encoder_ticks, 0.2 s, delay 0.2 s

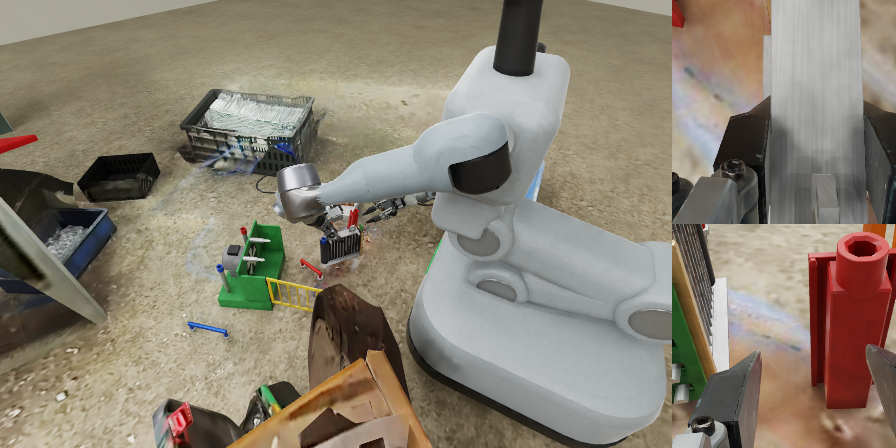R joints -77 52 0 69 24 30 -23, 347 -181 92, 67 64 -38, 69 -72 0, 44. L joints -3 -74 88 -55 -28 -16 50, 382 -21 107, -35 -44 -83, -78 63 0, 29. Camera -36 773 1090, 34 -62 -71, -88 -48 0
1168,2645,2045,2837,2322,2391,1789,44,2017,1204,3054,1423,1734,1861,2621,29

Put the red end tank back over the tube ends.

1166,2636,2052,2852,2325,2368,1798,44,2021,1200,3054,1421,1732,1858,2622,0
